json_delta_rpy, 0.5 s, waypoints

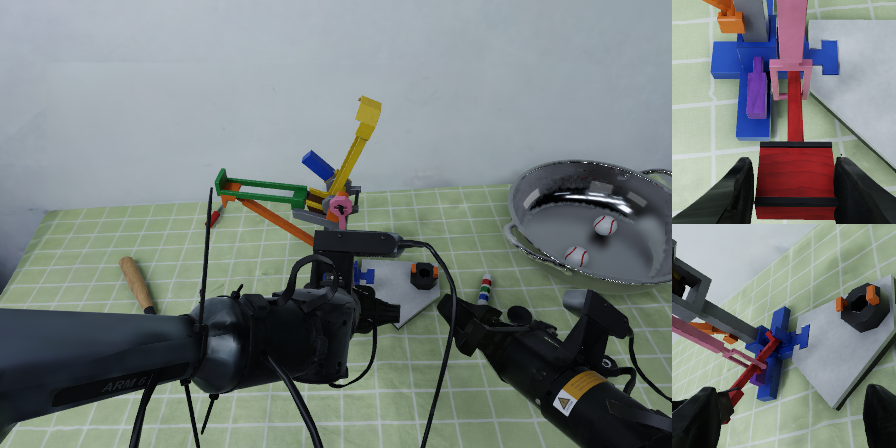R 276 -113 129, 84 42 -35, 6 -71 -70, 60. L 328 33 93, 65 -7 -76, -12 -99 -1, 33. Camera 13 14 547, 71 4 -70, 0 -100 -7

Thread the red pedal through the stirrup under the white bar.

{"right": {"position": {"x": 0.2, "y": 0.1, "z": 0.0}, "rotation": {"roll": -0.1, "pitch": 0.0, "yaw": 0.0}, "grip": 0.60}, "left": {"position": {"x": 0.4, "y": 1.7, "z": -0.4}, "rotation": {"roll": 0.4, "pitch": -2.0, "yaw": 0.0}, "grip": 0.00}}
